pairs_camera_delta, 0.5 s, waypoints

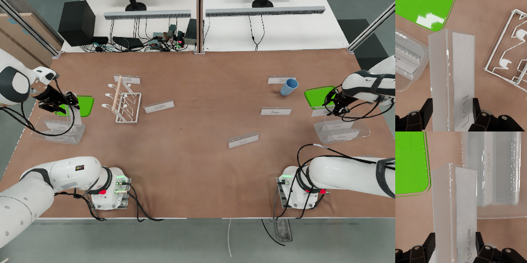R 737 -125 872, 0 37 93, 12 92 -37, 60. L -630 -110 764, 1 35 94, 92 -38 13, 60. Camera 936, -1 -35 -94

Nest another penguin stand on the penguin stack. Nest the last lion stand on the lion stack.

R: position x=+131 y=+78 z=-34 rotation rx=+1.0 ry=-0.4 rz=-1.7 grip=-40 | L: position x=-137 y=+6 z=+20 rotation rx=-0.4 ry=-11.3 rz=-29.7 grip=-41
